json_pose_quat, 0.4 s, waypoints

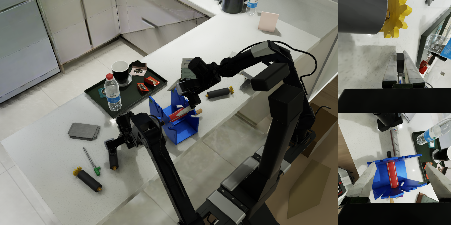R 388 33 213, 51 54 -67, 86 -29 43, 98. L 526 208 24, 70 -17 -69, 69 -11 72, 12. Camera -235 649 1148, 48 -45 -75, -69 -73 0
{"right": {"position": [0.388, 0.033, 0.213], "rotation": [0.040, -0.692, -0.596, -0.406], "gripper": 0.098}, "left": {"position": [0.526, 0.208, 0.024], "rotation": [0.314, 0.707, 0.589, 0.234], "gripper": 0.012}}

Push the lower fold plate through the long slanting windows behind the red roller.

{"right": {"position": [0.387, 0.034, 0.213], "rotation": [0.041, -0.692, -0.596, -0.406], "gripper": 0.099}, "left": {"position": [0.523, 0.197, 0.023], "rotation": [0.312, 0.708, 0.590, 0.232], "gripper": 0.000}}
